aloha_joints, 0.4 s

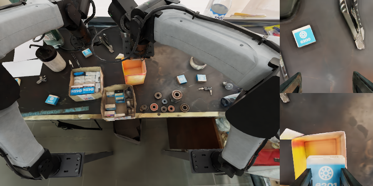R joints 43 120 112 -58 16 35, 396 -6 164, 46 6 -89, 8 -100 -2, 34. L joints -15 122 103 -48 -11 -29, 494 210 116, 42 8 -90, 28 -96 4, 63. Camera 52 -2 548, 41 -3 -91, -2 -100 2
[-0.262, 2.121, 1.794, -0.844, -0.189, -0.512, 0.64, 0.750, 2.102, 1.949, -1.017, 0.278, 0.616, 0.35]

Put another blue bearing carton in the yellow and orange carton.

[-0.211, 2.264, 1.927, -0.904, -0.282, -0.683, 0.63, 0.773, 2.317, 2.204, -1.088, 0.242, 0.550, 0.32]
